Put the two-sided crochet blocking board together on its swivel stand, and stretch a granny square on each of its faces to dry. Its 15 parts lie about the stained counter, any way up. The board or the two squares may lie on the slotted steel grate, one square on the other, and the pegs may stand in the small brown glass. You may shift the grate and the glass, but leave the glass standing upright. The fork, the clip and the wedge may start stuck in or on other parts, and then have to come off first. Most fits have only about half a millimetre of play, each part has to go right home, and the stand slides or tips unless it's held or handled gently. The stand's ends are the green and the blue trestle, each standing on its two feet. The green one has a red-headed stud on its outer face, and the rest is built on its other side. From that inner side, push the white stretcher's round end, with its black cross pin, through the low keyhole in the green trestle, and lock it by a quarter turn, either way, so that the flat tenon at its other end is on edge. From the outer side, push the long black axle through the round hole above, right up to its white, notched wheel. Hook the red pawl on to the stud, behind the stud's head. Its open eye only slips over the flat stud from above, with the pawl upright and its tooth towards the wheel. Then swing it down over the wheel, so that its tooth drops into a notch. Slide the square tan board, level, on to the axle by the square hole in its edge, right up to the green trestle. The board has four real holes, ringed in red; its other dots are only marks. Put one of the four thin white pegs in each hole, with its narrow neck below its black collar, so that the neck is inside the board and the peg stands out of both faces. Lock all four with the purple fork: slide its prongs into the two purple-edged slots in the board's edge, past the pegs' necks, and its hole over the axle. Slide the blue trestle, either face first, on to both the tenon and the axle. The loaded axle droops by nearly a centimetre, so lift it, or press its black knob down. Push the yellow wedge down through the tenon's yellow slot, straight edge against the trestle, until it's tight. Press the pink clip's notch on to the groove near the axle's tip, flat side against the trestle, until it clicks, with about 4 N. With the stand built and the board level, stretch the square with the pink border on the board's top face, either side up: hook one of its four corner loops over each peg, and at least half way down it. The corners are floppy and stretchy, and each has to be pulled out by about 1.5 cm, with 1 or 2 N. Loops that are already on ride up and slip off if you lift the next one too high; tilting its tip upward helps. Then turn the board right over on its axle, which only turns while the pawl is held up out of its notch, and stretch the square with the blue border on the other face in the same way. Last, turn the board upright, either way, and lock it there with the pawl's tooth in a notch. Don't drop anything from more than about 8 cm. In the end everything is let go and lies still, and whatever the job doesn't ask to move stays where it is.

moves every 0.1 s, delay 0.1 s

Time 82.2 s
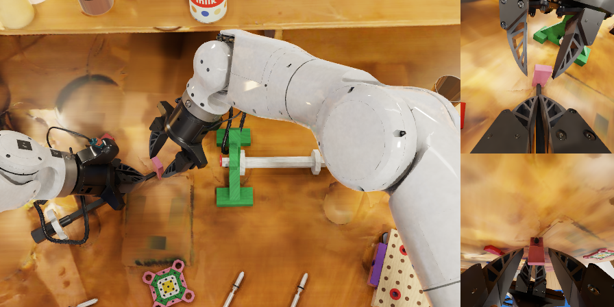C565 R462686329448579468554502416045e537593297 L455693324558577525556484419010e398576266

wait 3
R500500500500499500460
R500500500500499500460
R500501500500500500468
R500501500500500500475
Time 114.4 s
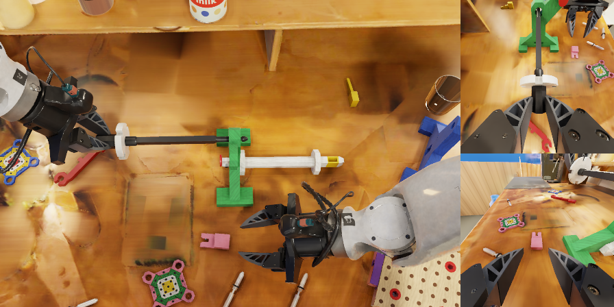C565 R504688293415553507509500600045e590580293 L444666331548587502503501400024e411556270

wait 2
L510500500
L519500501
L524499501
L524499500
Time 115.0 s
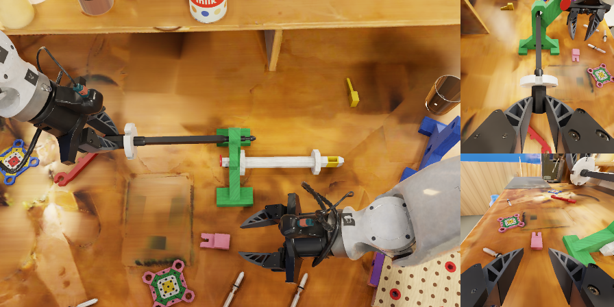C565 R504688293415553507509500600045e590580293 L448666331548588502504501400024e412555271

L524499500
L524499501
L524500500
L525500500
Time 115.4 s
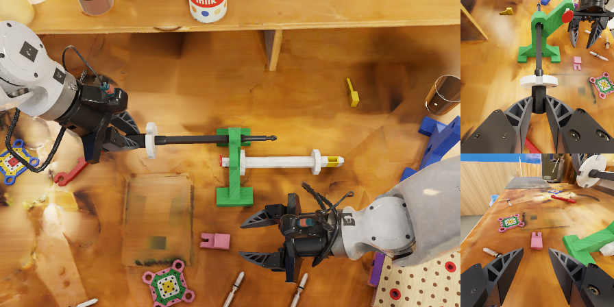C565 R504688293415553507509500600045e590580293 L458666332548588502504501400024e416554273

L524500500
L524500500
L524500500
L524500500
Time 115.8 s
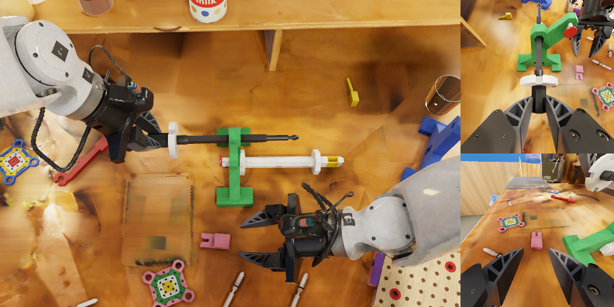C565 R504688293415553507509500600045e590580293 L467666332548588502504501400024e419553275

L524500500
L524500500
L522500500
L520500500
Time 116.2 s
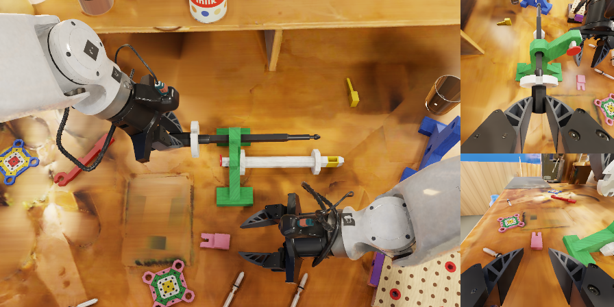C565 R504688293415553507509500600045e590580293 L476666332548588502504501400024e423553277

L516500500
L514500499
L510501499
L508501500
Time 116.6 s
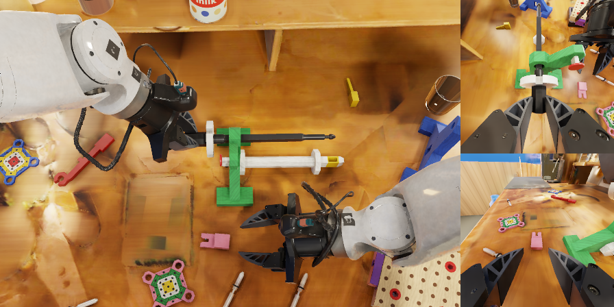C565 R504688293415553507509500600045e590580293 L483666332548588502503501400024e426553279

L507501500
L507500501
L506499501
L506500500
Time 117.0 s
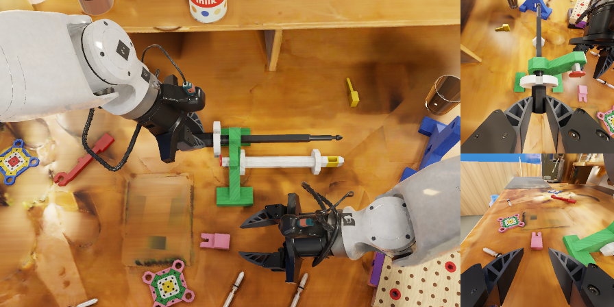C565 R504688293415553507509500600045e590580293 L485666332548588502503500400024e427553280

L506500500
L506500500
L504500500
L504500500
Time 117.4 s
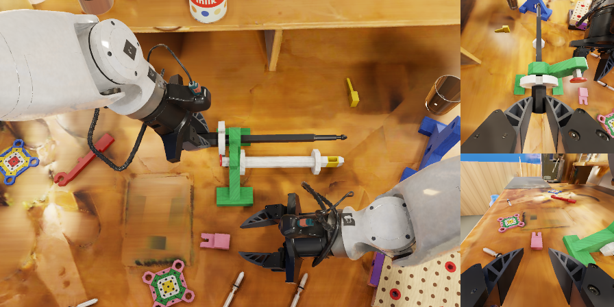C565 R504688293415553507509500600045e590580293 L487666332548588502503501400024e428553280

L505500500
L505500500
L503500500
hold
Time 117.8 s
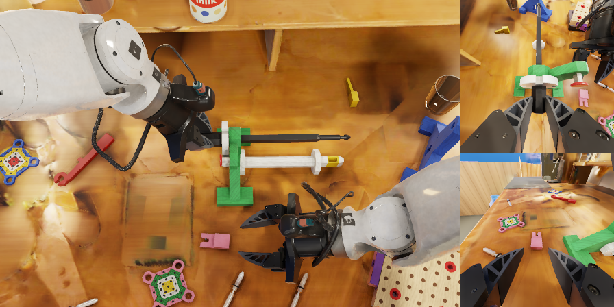C565 R504688293415553507509500600045e590580293 L489666332548588502503501400024e429553281

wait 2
L500500500500501500520
L500500500500501500520
L500500501500500500517
hold
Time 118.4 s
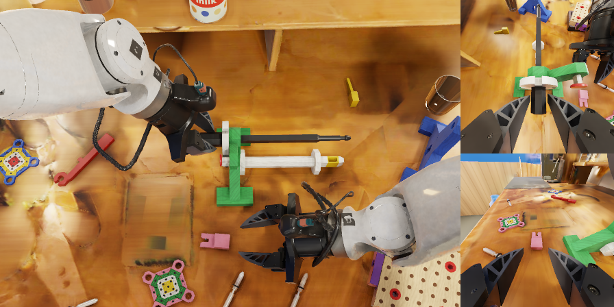C565 R504688293415553507509500600045e590580293 L489666332548587502503500400041e429553281

hold
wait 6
L494491499
L488482499
L486475501
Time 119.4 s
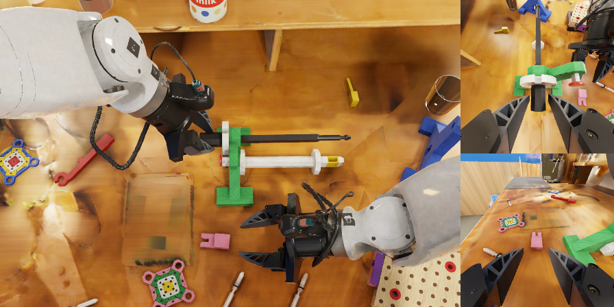C565 R504688293415553507509500600045e590580293 L488664332548588501503500400043e428552280

L486475501
L491478500501500500489
L494480500501500500489
L498488499500500500494
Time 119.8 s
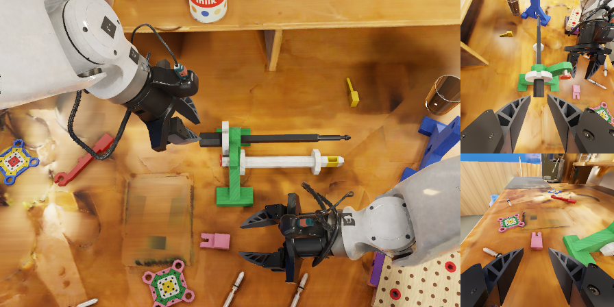C565 R504688293415553507509500600045e590580293 L483655332548588502503500400036e425548275

L499495500
hold
hold
L494504504499496501500e500501501
L475517514497486505500e501505505
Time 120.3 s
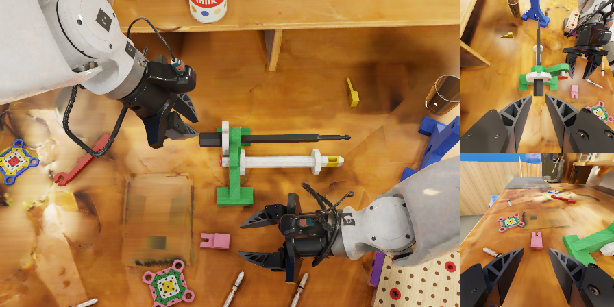C565 R504688293415553507509500600045e590580293 L483653332548588502503500400033e425546274

L449534523493474511500e503511510
L426546522490465517500e504515515
L410550515489462520500e504518516
L405546502488463522500e505519516
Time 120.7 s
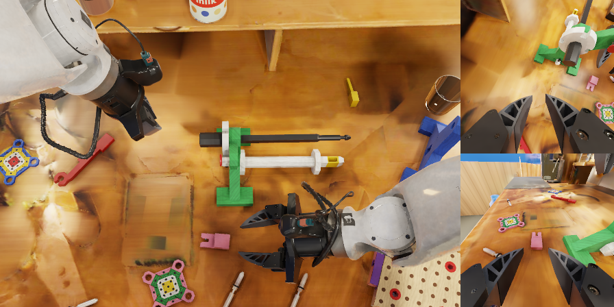C565 R504688293415553507509500600045e590580293 L459667340529595508544494410033e426551278

L411538491488467521500e505519515
L431526486490475517500e504516512
L456515489493485511500e502511508
L483507496497495504500e501505504
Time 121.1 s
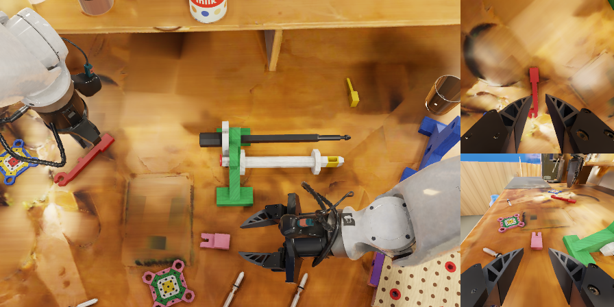C565 R504688293415553507509500600045e590580293 L427680337500600499578499438033e427557283

L496502500
hold
hold
hold
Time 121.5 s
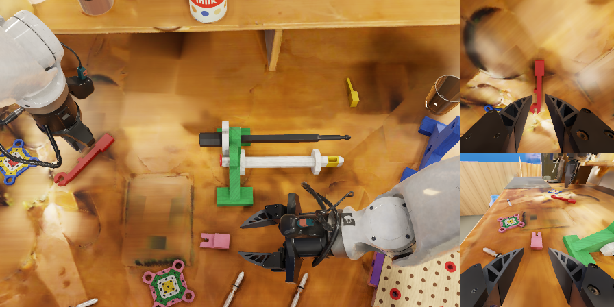C565 R504688293415553507509500600045e590580293 L424681337498600497580500440033e428558284

L502511503
L504520504
L506521501500500499500
L504517500
L502515501
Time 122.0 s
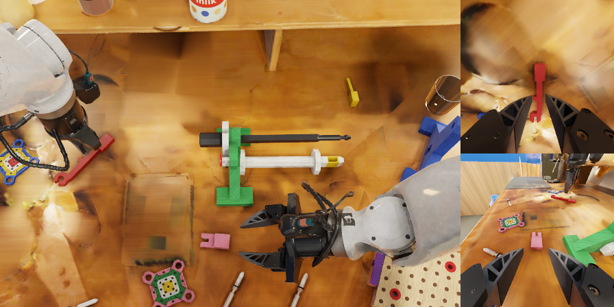C565 R504688293415553507509500600045e590580293 L425687338499600498580500440033e428562286

L502513501
L502510500
L502507500
L501506501
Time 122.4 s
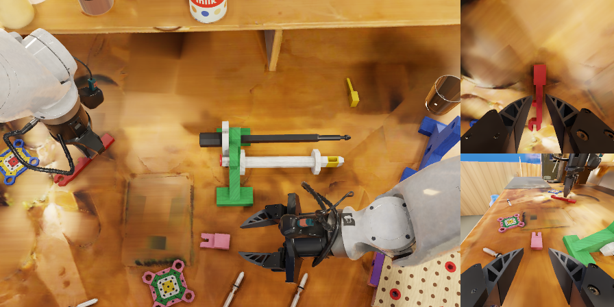C565 R504688293415553507509500600045e590580293 L426691338499600498580500440033e428565287

L501506501
L502506500
L502506500
L501506501
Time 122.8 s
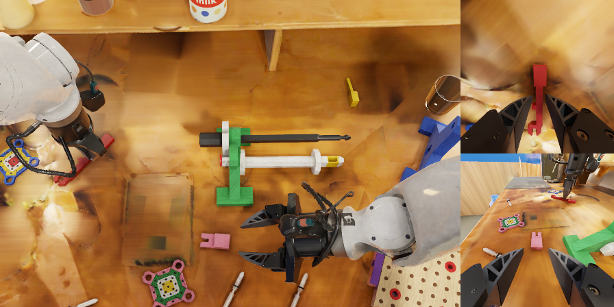C565 R504688293415553507509500600045e590580293 L426693338499600498580500440033e428567288

L501505501
L501502500
hold
hold
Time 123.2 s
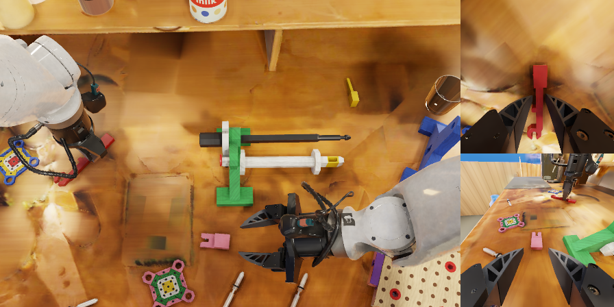C565 R504688293415553507509500600045e590580293 L426695338499600498580500440033e428568288

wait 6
L500500500501500500467
L500500500501500500467
L500500500500500500481
L500500500500500500490
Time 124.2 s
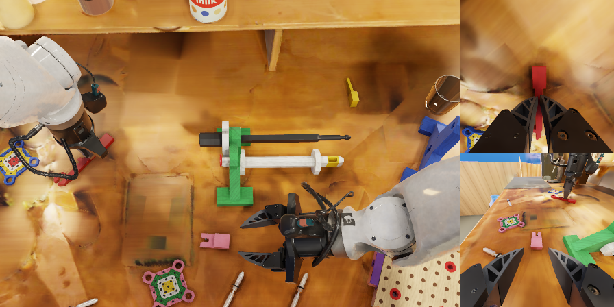C565 R504688293415553507509500600045e590580293 L426695338499600499580500440011e428567288

L500500500500500500490
L500500500500500500490
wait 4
L501485500
L501469500500501499490
L505454501503503495490
L508448499505503492490
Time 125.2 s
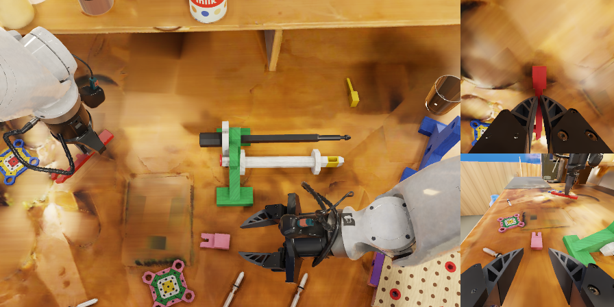C565 R504688293415553507509500600045e590580293 L427687338501600499579498438011e427562285

L511443498506504490490
L512441498506505490490
L513441498506505490490
L513441499507504489490
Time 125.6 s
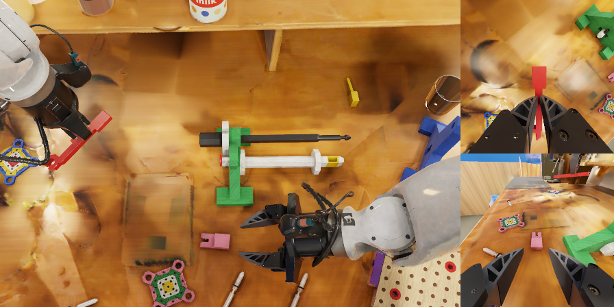C565 R504688293415553507509500600045e590580293 L433666336515599505574492433012e422548273

L514445498507504489490
L514448497507505489490
L518457496507506488490
L519464496507506487490
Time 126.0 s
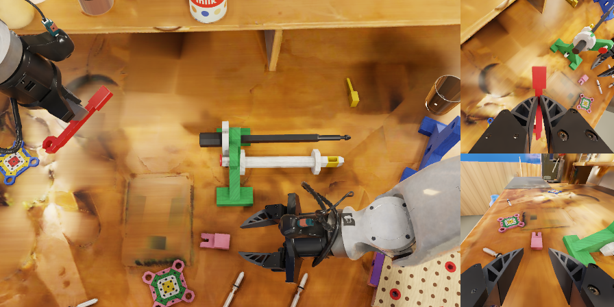C565 R504688293415553507509500600045e590580293 L440645335532594512567486427012e417540260

L523476493507506486490
L526484492508506486490
L529493489508507485490
L530498489508507484490
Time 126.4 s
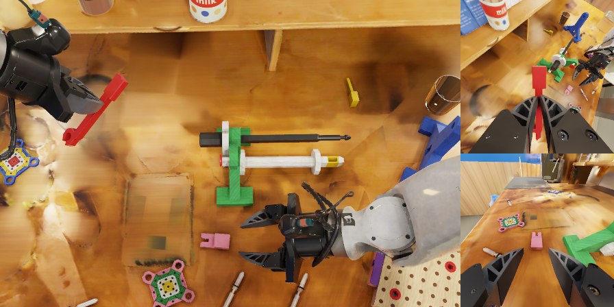C565 R504688293415553507509500600045e590580293 L450635332551584517556483419012e410541252

L531501489507507484490
L531500489507507484490
L531501489507507484490
L531502489507507484490
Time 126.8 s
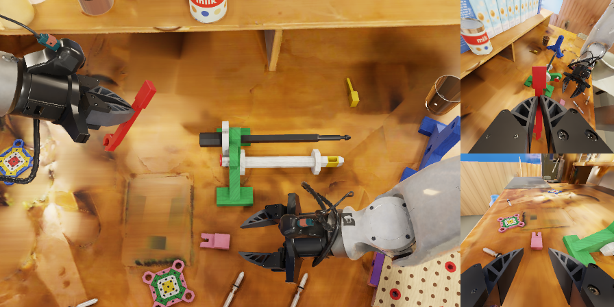C565 R504688293415553507509500600045e590580293 L463634328571567520542482411012e403548249

L531502488507508484490
L531503488507508484490
L530502488506507484490
L528502489506507485490
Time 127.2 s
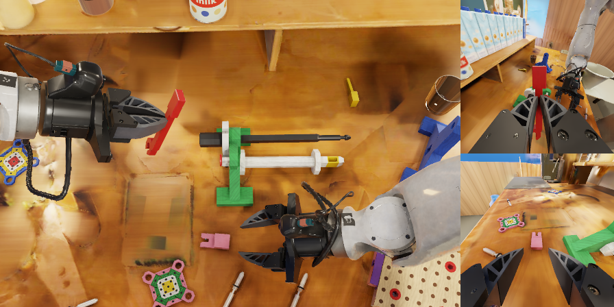C565 R504688293415553507509500600045e590580293 L476633324587546518528485405012e398557251

L526500490506508485490
L523500490506508485490
L512503494503504491490
L510503495502503493490
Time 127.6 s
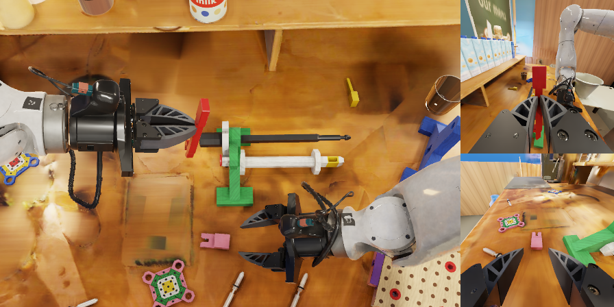C565 R504688293415553507509500600045e590580293 L486632320596526512515490402012e397565257

L512497497504504491490
L512499496504505491490
L507502497502503495490
L506503497501502496490
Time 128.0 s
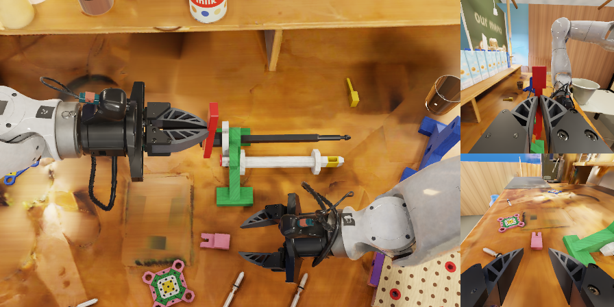C565 R504688293415553507509500600045e590580293 L490630319599514507508495400012e397569261

L506500498502502495490
L506501498502502496490
L505501498501502497490
L504500498501502497490
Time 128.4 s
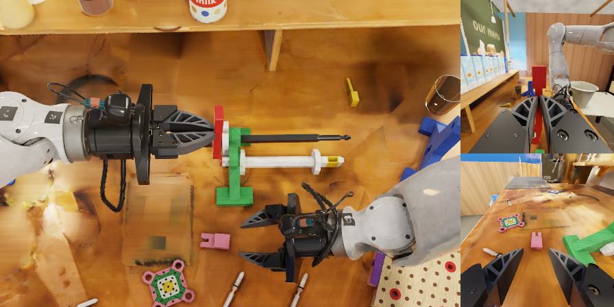C565 R504688293415553507509500600045e590580293 L493630318600507505505497400012e398572264

L504500499501502496490
L504501499501502497490
L504502499501502498490e498512501
L502501499e496510498
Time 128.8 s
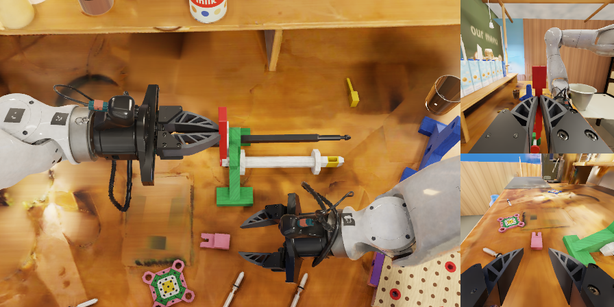C565 R504688293415553507509500600045e590580293 L495629317600502502502499400012e399574266

hold
L499502500
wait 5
L500502500500503500490
L500504499500506500490
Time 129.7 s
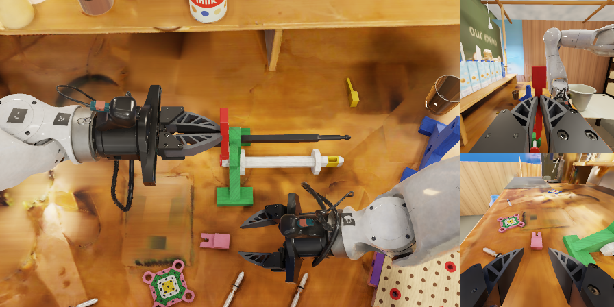C565 R504688293415553507509500600045e590580293 L495630317600502501501499400012e398576266

L501504500500504500490
L501504500500504500490
L501504500500505500490
L501504501e501509503
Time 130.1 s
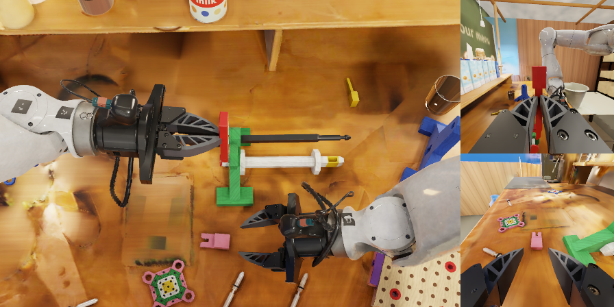C565 R504688293415553507509500600045e590580293 L495631317600502494494499400012e400578269

L502504500e498508499
L501502501
L501501501
hold
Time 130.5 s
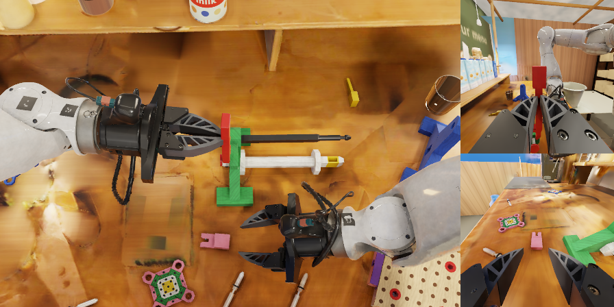C565 R504688293415553507509500600045e590580293 L495632317600502492492499400012e400580270

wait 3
L501501500500502500490
L501501500500504500490
L501502500499504500490
L501503500499503500490
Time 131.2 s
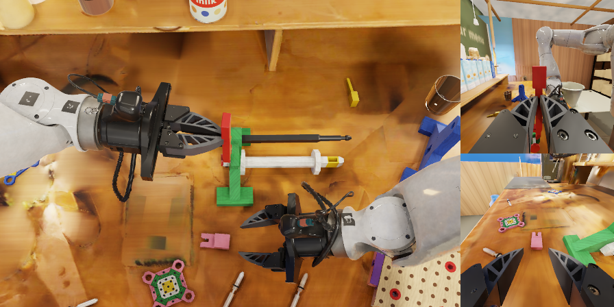C565 R504688293415553507509500600045e590580293 L496632317599502489489500401012e401580271

L500505500
L500507499
L500506498
L500506498
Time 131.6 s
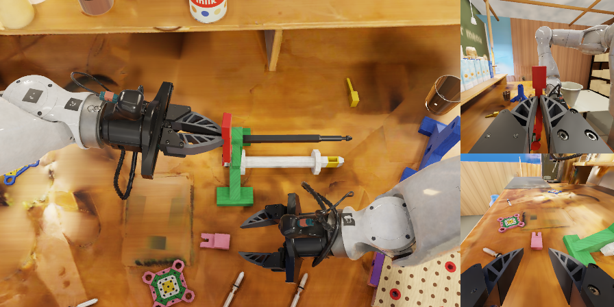C565 R504688293415553507509500600045e590580293 L496633317599501487487500401012e402581272

L499508498e499509500
L499508499e499509500
L500500500500500500490
hold
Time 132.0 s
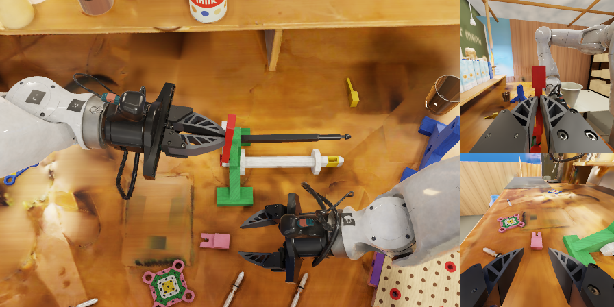C565 R504688293415553507509500600045e590580293 L496634317599500486486500401011e402583272

hold
hold
hold
L498499499500500497490
L497497499499500495490
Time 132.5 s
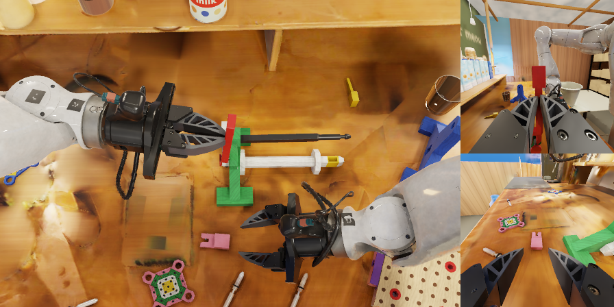C565 R504688293415553507509500600045e590580293 L496634317599500486486500401011e402583272

L497496500499499494490
L498495500500499494490
L499497500500500497490
hold
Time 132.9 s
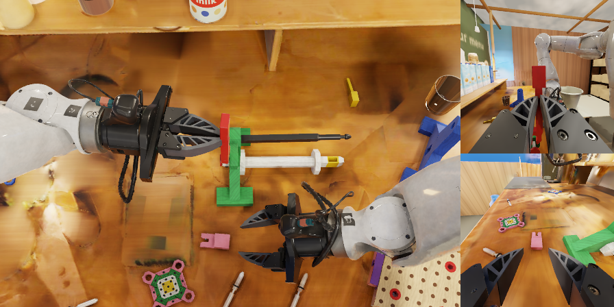C565 R504688293415553507509500600045e590580293 L495633317599493487487500401011e402586272

Le498504498
Le498504498
hold
hold
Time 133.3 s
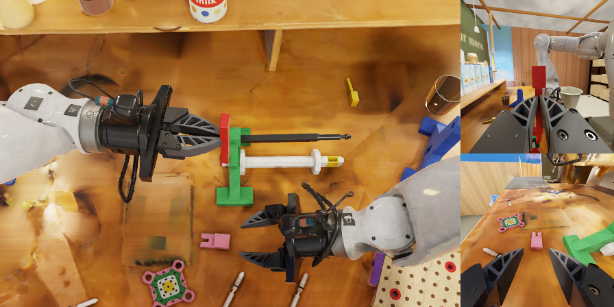C565 R504688293415553507509500600045e590580293 L495632317599493487487500401011e401587271

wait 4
L500500500500502499490
L500501500
L502503500499502499490
L501503499
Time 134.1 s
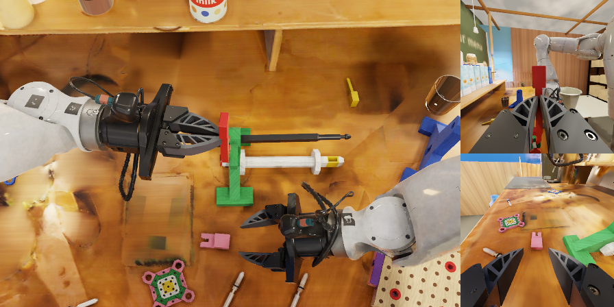C565 R504688293415553507509500600045e590580293 L495632317599492485485500401011e402588272

L502504499500502500490
L500500500500500500490
hold
hold
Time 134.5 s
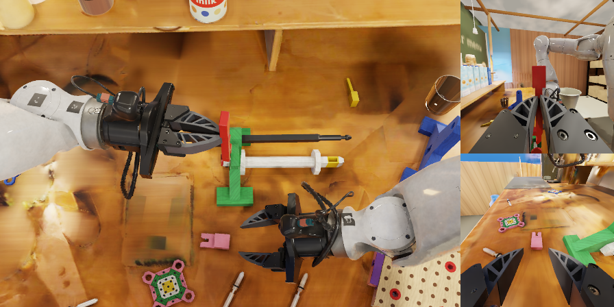C565 R504688293415553507509500600045e590580293 L495632317598491485485500401011e403588273

hold
hold
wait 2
L501500499500503500490
L501499499500506501490
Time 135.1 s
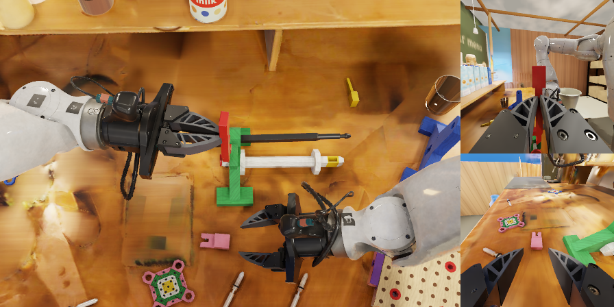C565 R504688293415553507509500600045e590580293 L495632317598491484484500401011e402588273

L501499501500504500490
L501499502
hold
hold
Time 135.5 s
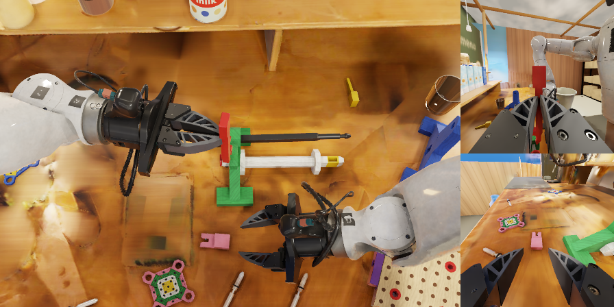C565 R504688293415553507509500600045e590580293 L495632317598492480479499402011e404589274

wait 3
L500501500
L500501499500499501490
L500501499
L500501499500499500490
L500503500
